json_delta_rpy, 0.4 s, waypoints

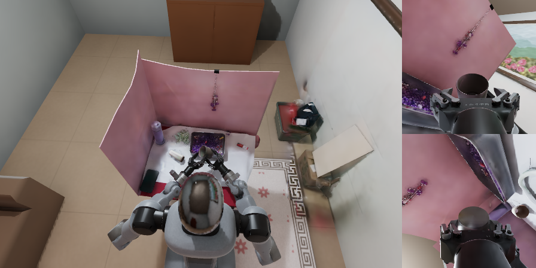R 481 -19 153, 74 67 3, -43 51 -74, 71. L 467 12 175, 81 -57 15, -52 -57 63, 96. Camera -182 -7 1381, 55 3 -83, 6 -100 0

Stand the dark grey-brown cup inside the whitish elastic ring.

{"right": {"rotation": {"roll": -0.1, "pitch": 0.0, "yaw": -0.1}, "grip": 0.30}, "left": {"position": {"x": 10.5, "y": -8.2, "z": 1.7}, "rotation": {"roll": 0.1, "pitch": 0.1, "yaw": 0.1}}}
